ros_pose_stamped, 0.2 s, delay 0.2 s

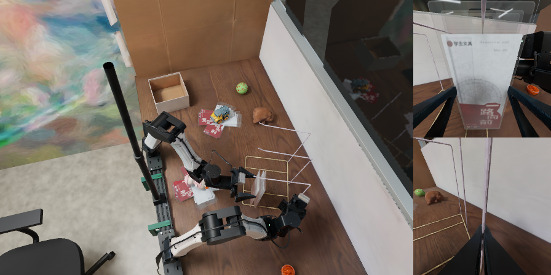R 568 -175 149, 78 61 -16, 62 -79 -1, 3. L 385 -103 193, 93 -37 -3, -37 -93 -1, 82. Camera 101 -458 1240, 13 51 -85, 97 -24 0
right_pose: {position: {x: 0.5684, y: -0.1751, z: 0.1486}, orientation: {x: -0.722, y: -0.243, z: -0.611, w: 0.216}}
right_gripper: {position: 0.0030}
left_pose: {position: {x: 0.3850, y: -0.1026, z: 0.1926}, orientation: {x: 0.703, y: -0.140, z: 0.685, w: 0.128}}
left_gripper: {position: 0.0822}

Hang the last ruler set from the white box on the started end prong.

right_pose: {position: {x: 0.5684, y: -0.1750, z: 0.1488}, orientation: {x: -0.722, y: -0.244, z: -0.611, w: 0.216}}
right_gripper: {position: 0.0000}
left_pose: {position: {x: 0.3944, y: -0.1066, z: 0.1923}, orientation: {x: 0.700, y: -0.140, z: 0.688, w: 0.131}}
left_gripper: {position: 0.0714}
